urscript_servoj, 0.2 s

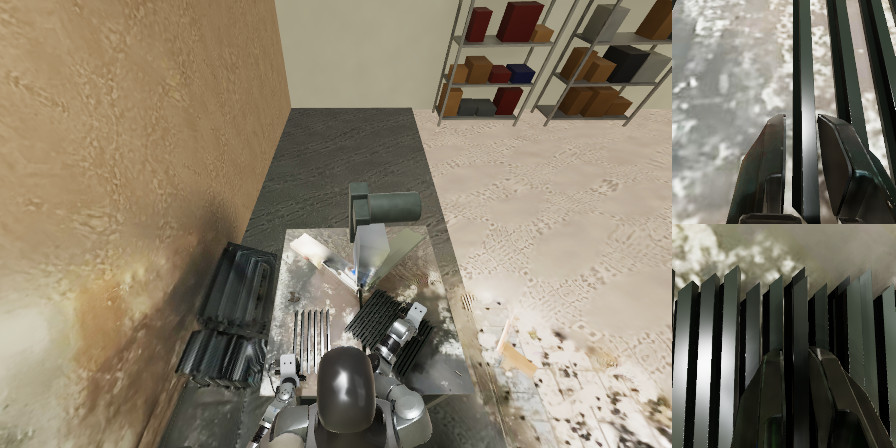R joints -69 18 -66 3 -54 67 10, 333 -260 22, 44 -39 -81, -66 -75 1, 12. L joints 22 41 -8 -36 -44 21 27, 212 197 12, 81 3 -59, 3 -100 0, 18. Camera -53 14 1055, 66 1 -75, -1 -100 -3
servoj([-1.2082, 0.3078, -1.1601, 0.0475, -0.9367, 1.1626, 0.1683]) # right
rq_move(217) # right
servoj([0.3774, 0.7240, -0.1387, -0.6366, -0.7647, 0.3705, 0.4778]) # left
rq_move(199) # left

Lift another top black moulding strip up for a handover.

servoj([-1.2128, 0.3087, -1.1528, 0.0397, -0.9454, 1.1744, 0.1725]) # right
rq_move(253) # right
servoj([0.3798, 0.7285, -0.1303, -0.6515, -0.7785, 0.3807, 0.4854]) # left
rq_move(201) # left
